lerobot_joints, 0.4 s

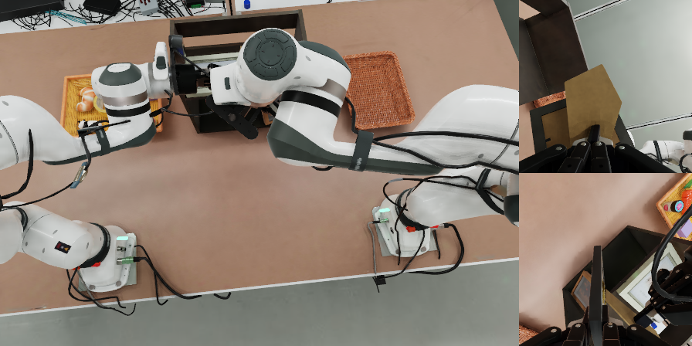R joints 23 -15 42 -108 -9 110 -69, 256 -30 453, 37 7 -92, 62 72 31, 14. L joints -30 -12 -16 -136 -115 131 56, 350 -4 422, 5 -99 -14, -28 -15 95, 0. Camera -145 -13 1113, 30 -2 -95, -11 -99 -1
{"right_j1.pos": 23.4, "right_j2.pos": -14.9, "right_j3.pos": 41.6, "right_j4.pos": -108.0, "right_j5.pos": -8.9, "right_j6.pos": 110.5, "right_j7.pos": -69.4, "right_grip.pos": 16, "left_j1.pos": -29.9, "left_j2.pos": -12.0, "left_j3.pos": -15.5, "left_j4.pos": -136.3, "left_j5.pos": -115.4, "left_j6.pos": 131.1, "left_j7.pos": 56.3, "left_grip.pos": 0}

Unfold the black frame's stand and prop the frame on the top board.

{"right_j1.pos": 23.7, "right_j2.pos": -15.0, "right_j3.pos": 41.1, "right_j4.pos": -108.1, "right_j5.pos": -8.5, "right_j6.pos": 110.5, "right_j7.pos": -69.9, "right_grip.pos": 0, "left_j1.pos": -29.9, "left_j2.pos": -11.9, "left_j3.pos": -15.5, "left_j4.pos": -136.2, "left_j5.pos": -115.4, "left_j6.pos": 131.1, "left_j7.pos": 56.3, "left_grip.pos": 0}
